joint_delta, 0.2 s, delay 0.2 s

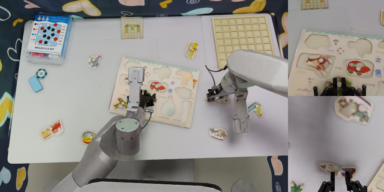R joints 87 48 -117 -97 -36 -40 49, 371 -232 23, 1 0 -100, -16 99 0, 21. L joints 4 11 41 -116 -49 44 58, 377 28 28, 68 -13 -72, -9 -99 10, 9. Camera 135 13 839, 28 1 -96, 1 -100 -1

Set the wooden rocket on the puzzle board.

R491497499510495503490494 L505507501498502494495497
